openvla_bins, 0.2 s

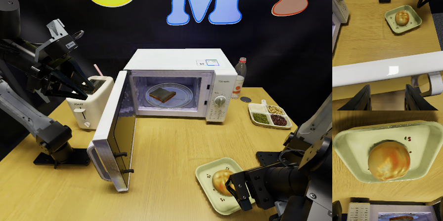R 200 174 373, -16 38 91, -96 16 -24, 98. L -193 -48 362, 78 50 37, -5 64 -76, 35. Camera 483, -2 -79 -61

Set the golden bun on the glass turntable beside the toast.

127 135 137 130 127 125 255 127 128 128 127 129 128 93
